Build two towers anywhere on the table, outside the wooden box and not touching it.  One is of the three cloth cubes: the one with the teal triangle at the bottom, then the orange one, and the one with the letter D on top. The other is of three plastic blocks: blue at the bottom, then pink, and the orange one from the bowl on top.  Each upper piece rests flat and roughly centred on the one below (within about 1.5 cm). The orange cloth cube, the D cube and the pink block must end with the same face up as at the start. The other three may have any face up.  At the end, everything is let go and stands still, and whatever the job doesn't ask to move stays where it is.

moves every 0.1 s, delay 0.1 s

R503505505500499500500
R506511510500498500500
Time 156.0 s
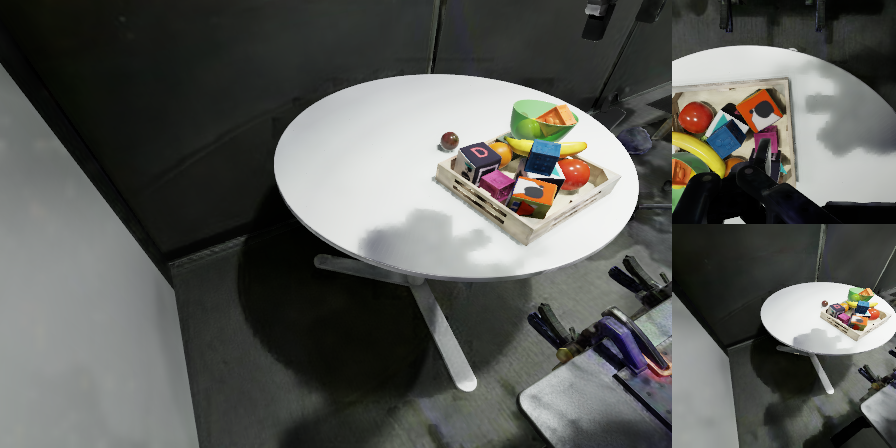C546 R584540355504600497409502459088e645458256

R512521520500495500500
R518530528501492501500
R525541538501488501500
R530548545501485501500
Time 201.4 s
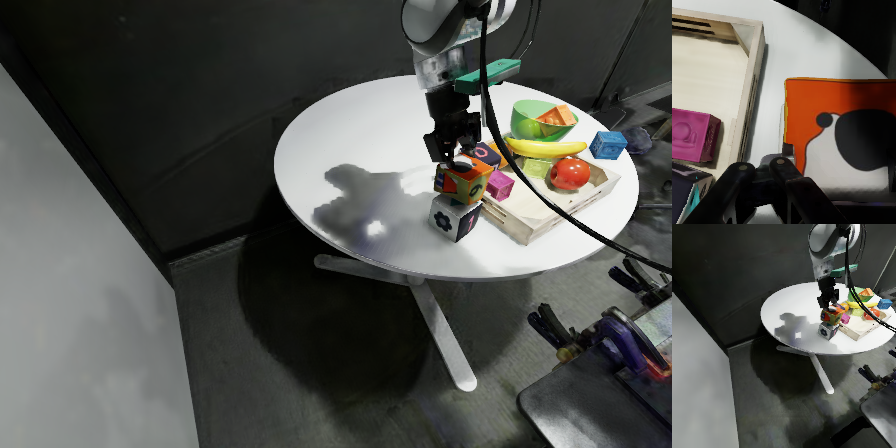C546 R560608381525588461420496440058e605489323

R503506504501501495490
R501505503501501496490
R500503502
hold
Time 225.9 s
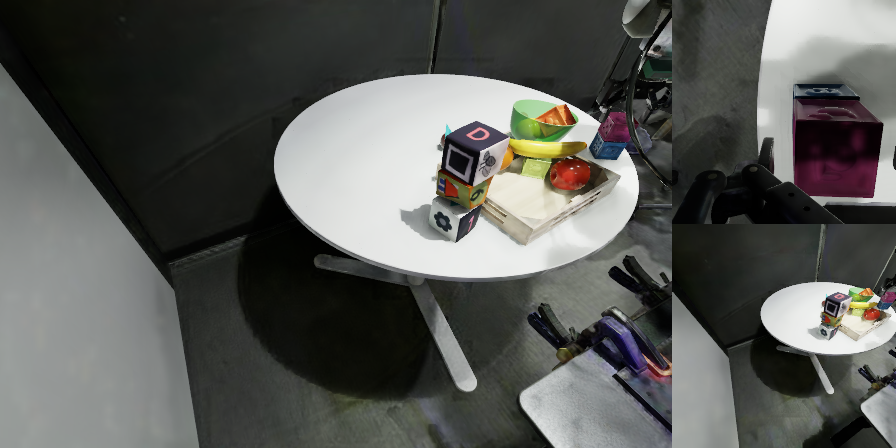C546 R677622437499600499402499522086e646496339

R491456493500493502500
R475447494503483504500
R459445494505474507500
R444451489505467510500
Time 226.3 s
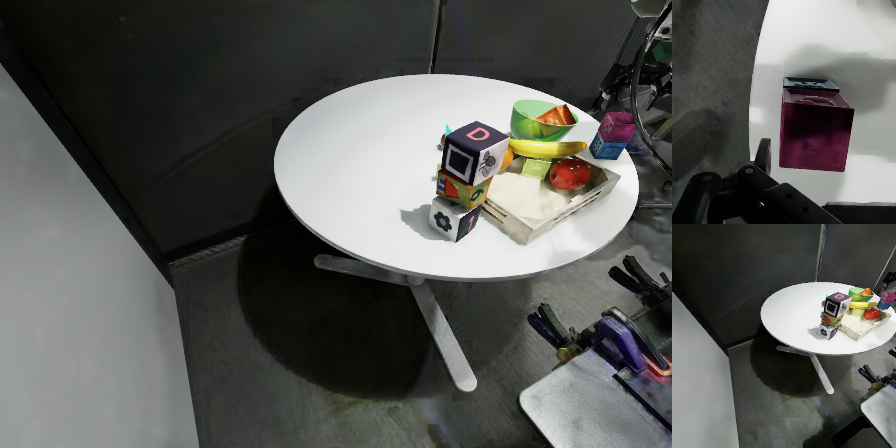C546 R673612438496600500401496512088e646491336

R438458484505463512500
R436467482504462512492
R437474481504462512492
R444484483503468510494
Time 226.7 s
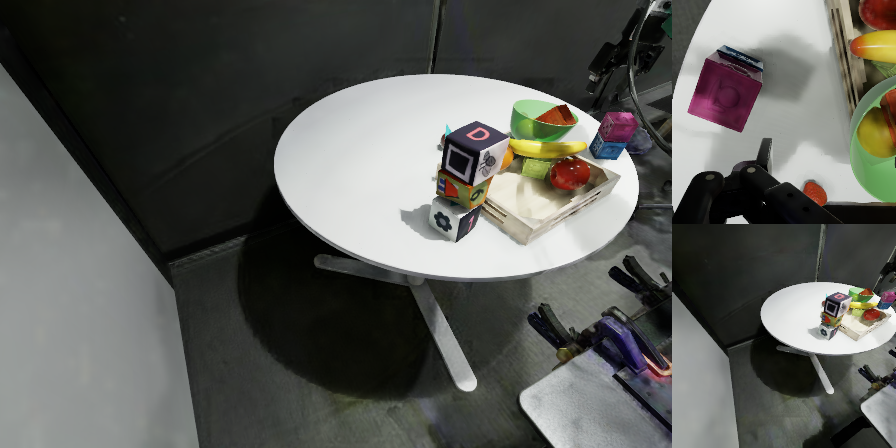C546 R653600437484599502405485474083e646483330

R451492485503474509500
R466502488502482506500
R477509489501487505500
R488512492501493503500
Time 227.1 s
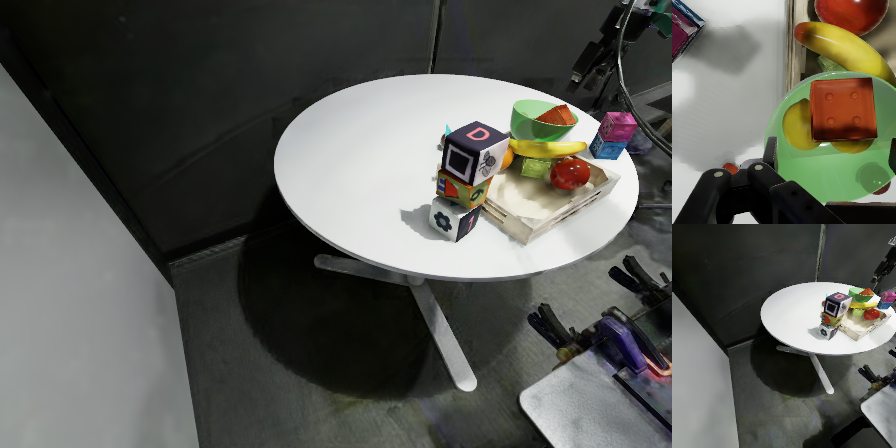C546 R637598435475597499417478449080e645481328

R495514495501496502500
R500511498
R502508501
R502505503
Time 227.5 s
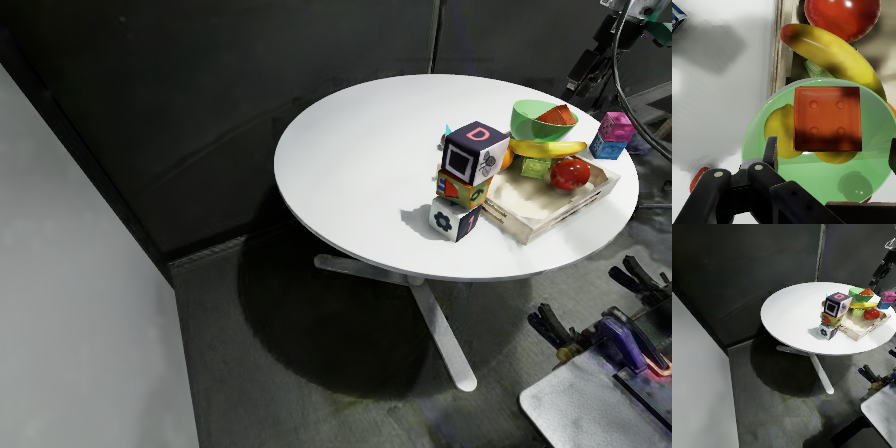C546 R635601432473596497420476445080e645482328

R502503503
R502502503
R502502503
R501503502
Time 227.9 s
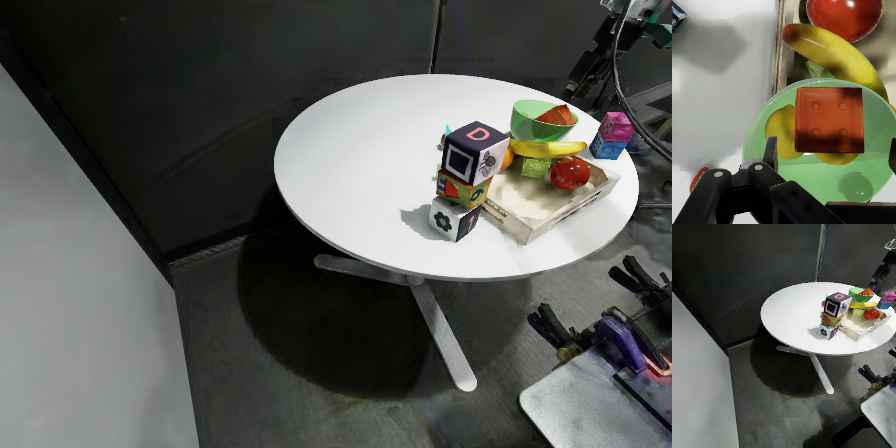C546 R635601433473596497420476445080e645482328

R501502501
hold
hold
hold
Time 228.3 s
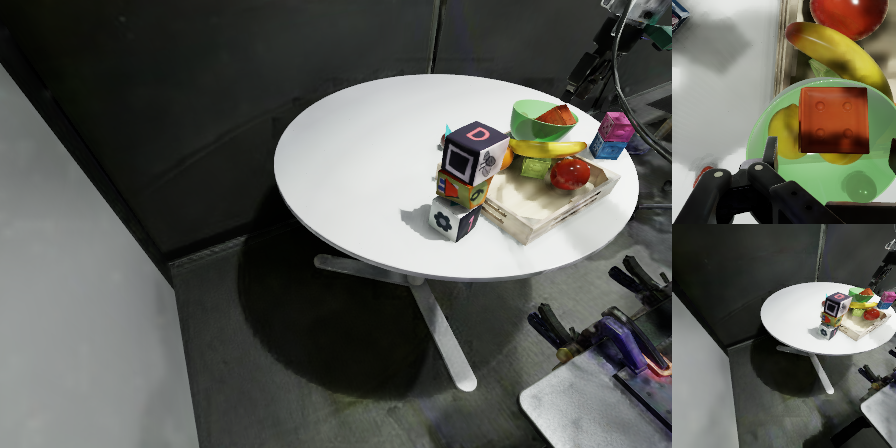C546 R635602433473596499420477445080e645482328

hold
R497504497500501498500
R495508494501502497500
R494515495501502497500
R494519496500502498500
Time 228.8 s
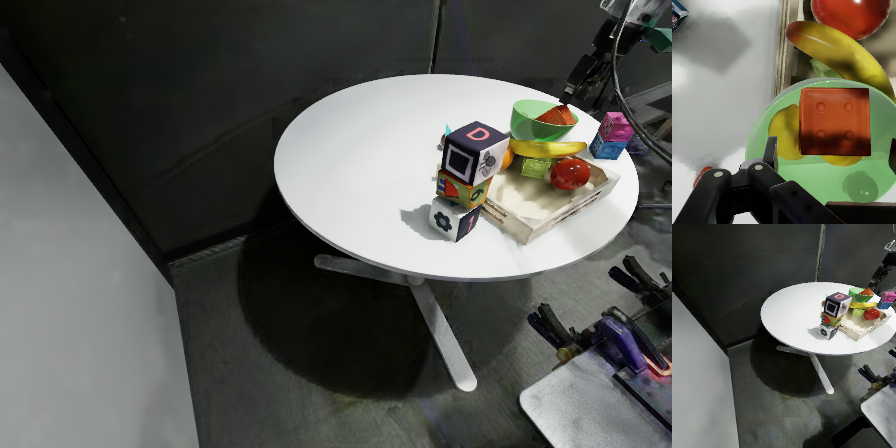C546 R635603433474597500420478445080e645482328

R494520498
R494521500
R494520501
R494517501
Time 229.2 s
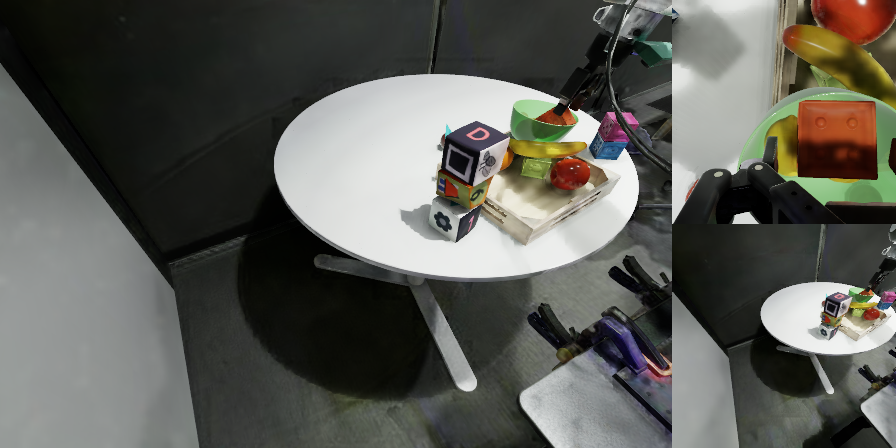C546 R633609432474597500419479445080e645483330

R496511502
R497505502
R498501502
R498499502
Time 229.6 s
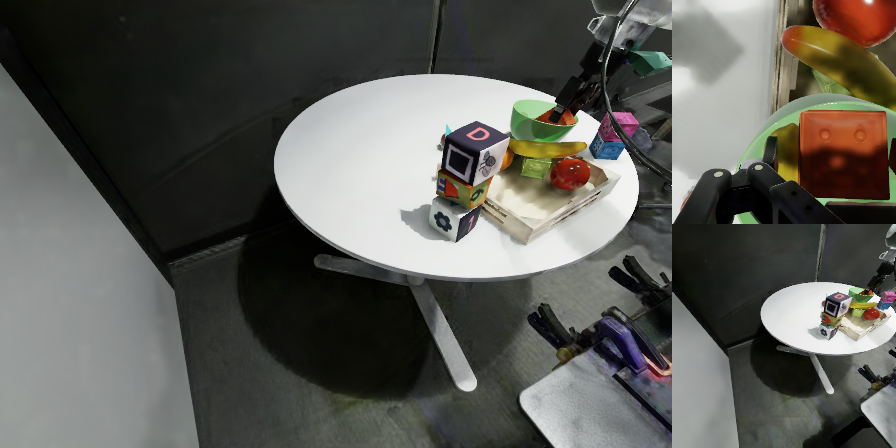C546 R632613431475597500419479445080e644485331

R498499502
R498499502
R499499502
R501499502
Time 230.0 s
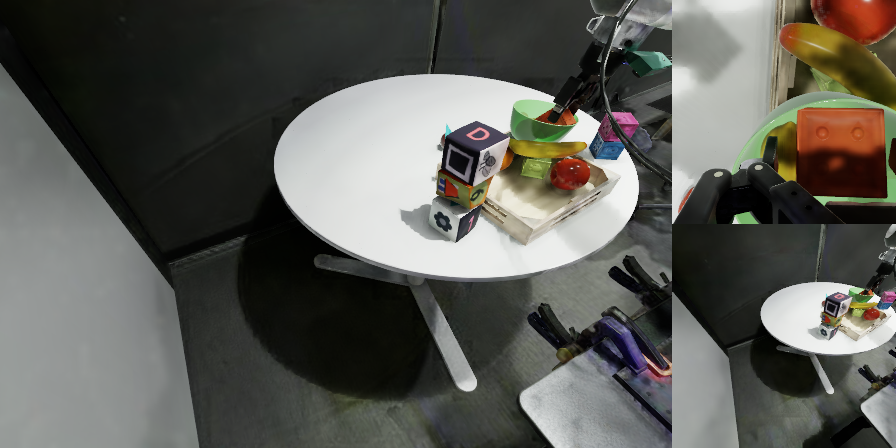C546 R632613432475597500419479445080e644485331

R502499502
R502499502
hold
hold
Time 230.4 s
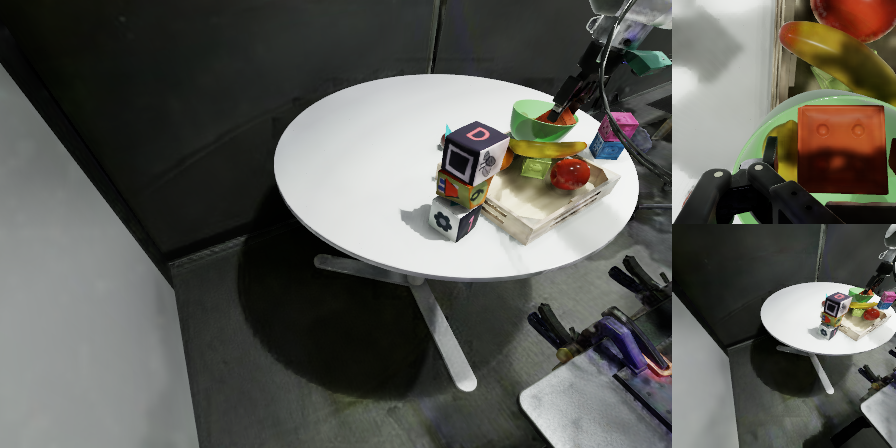C546 R632612432475597500418479446080e644485331

hold
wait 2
R500500499500499500460
R500500499500499500460
R500500499500499500460
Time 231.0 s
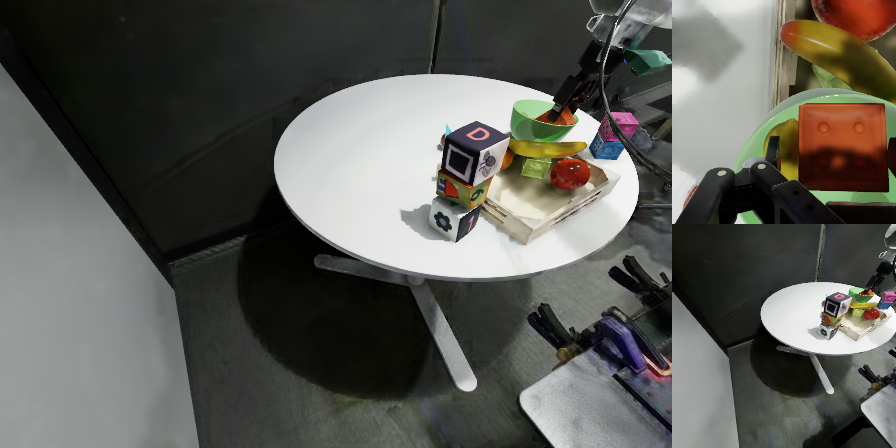C546 R632612432475597500418479446072e644485331

R500500499500499500460
R500500499500499500460
R501500499500499500460
R501492496499499499460
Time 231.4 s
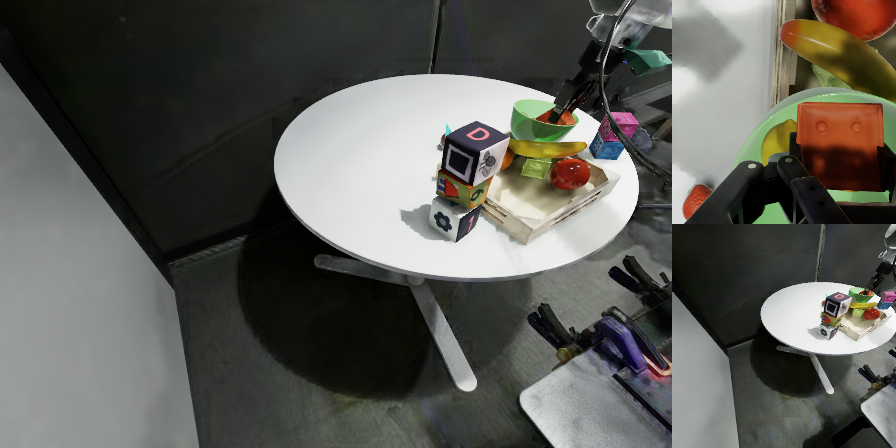C546 R632612432475597500418479446050e644485331

R501484494498499499460
R503469494497497497490
R506454495497495495490
R525448498496487488490
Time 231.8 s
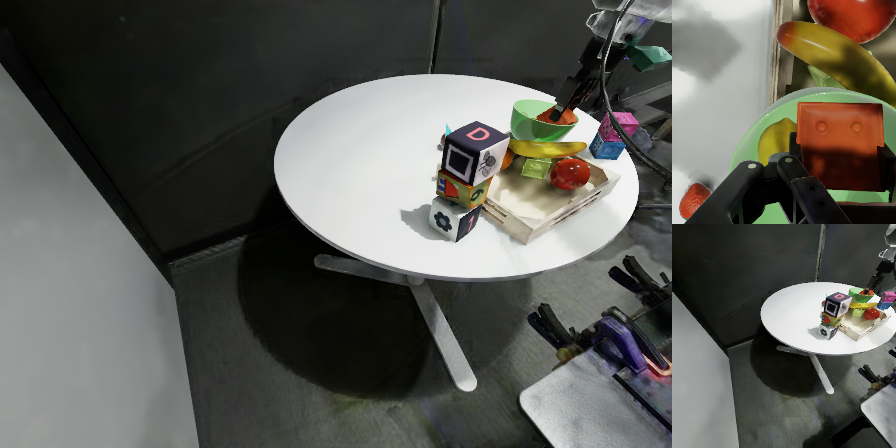C546 R632609432476597498419479445050e643484330

R541448501495480482490
R556462504494474478490
R562477508494470476490
R564493511494468475490
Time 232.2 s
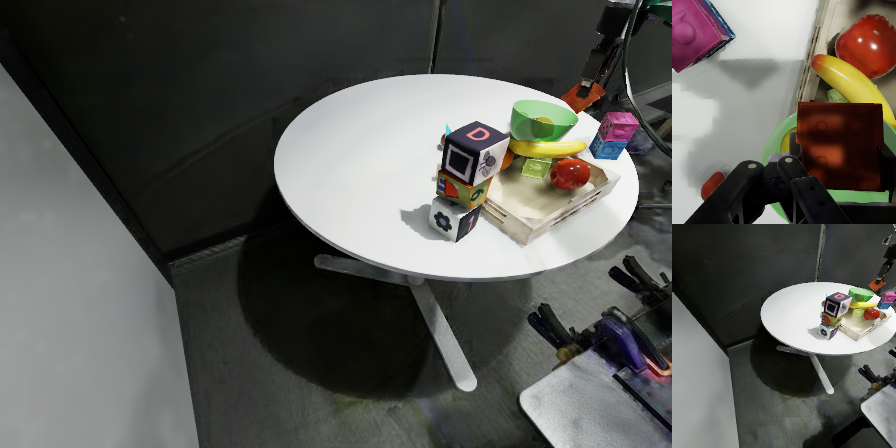C546 R644595432495599490429489431050e642482328

R564504514493467474490
R564515514492467475490
R563520514492467475490
R553525512493472480490
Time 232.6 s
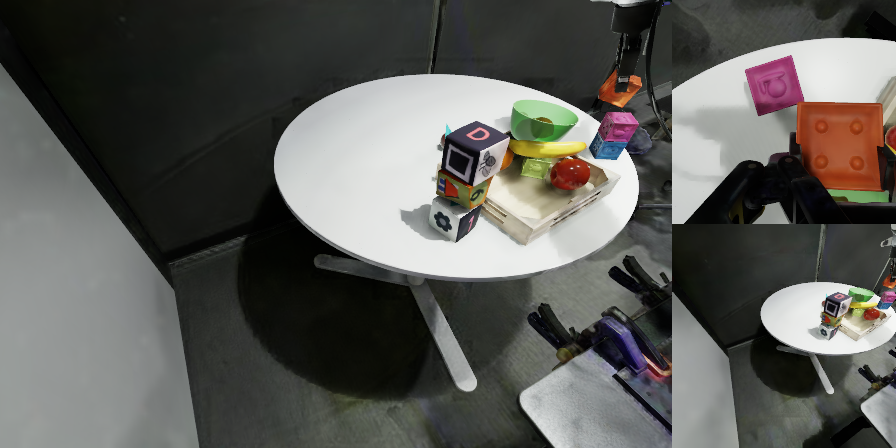C546 R664595433525596486453500412050e641485331

R542527512494477484490
R525527511497484490490
R513526511498489494490
R505522510500493498490
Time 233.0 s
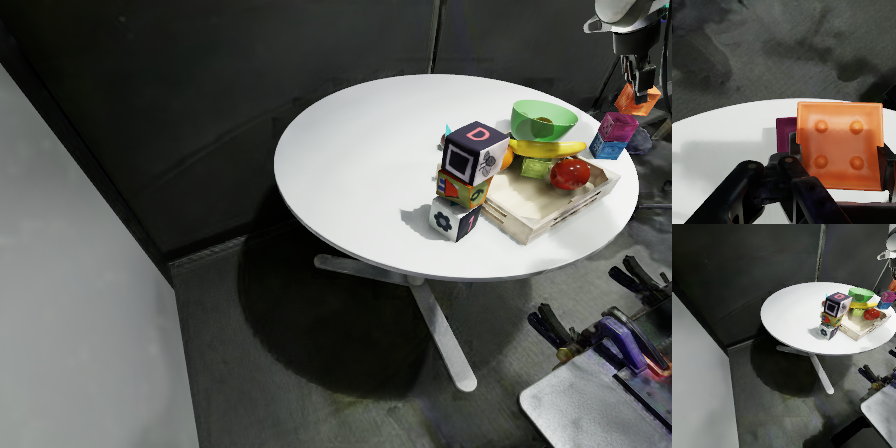C546 R676603434543589486471499404050e640491336

R502518509501495499490
R501511508501496500490
R501505507501496500490
R501501507501496500490
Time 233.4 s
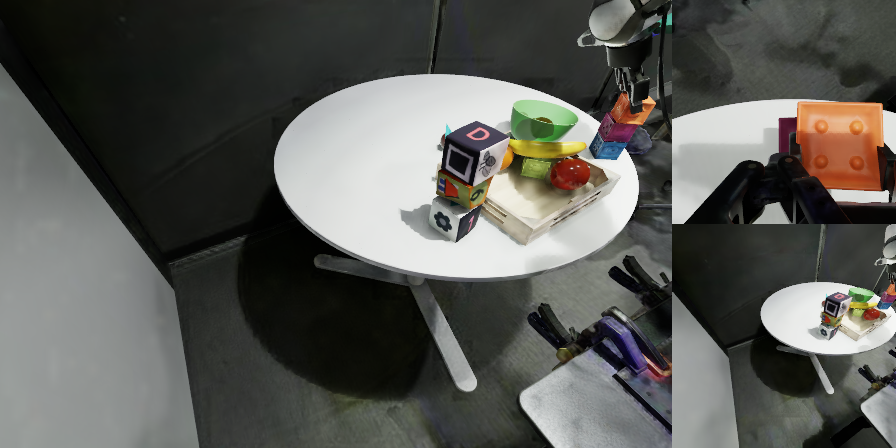C546 R677609435545588486473499404050e640494338

R501500507501497500490
R501500507501497500490
R501501506501497500490
R501501505501497500490
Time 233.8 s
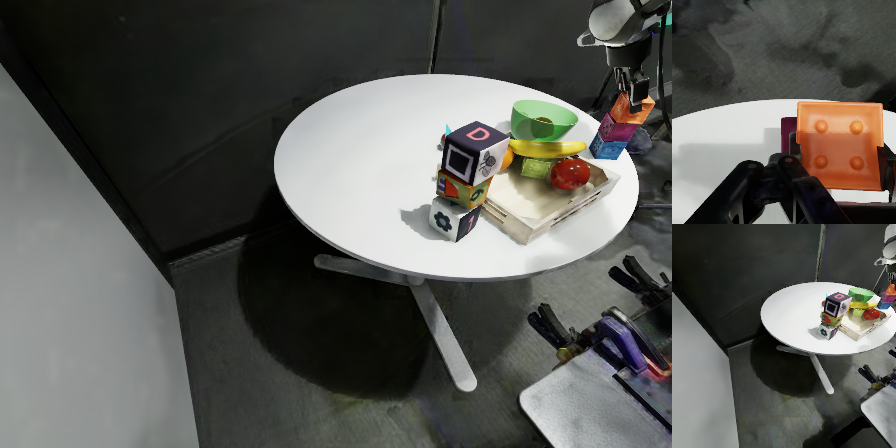C546 R677609435545588487474499403050e640494338

R501502503
hold
hold
hold
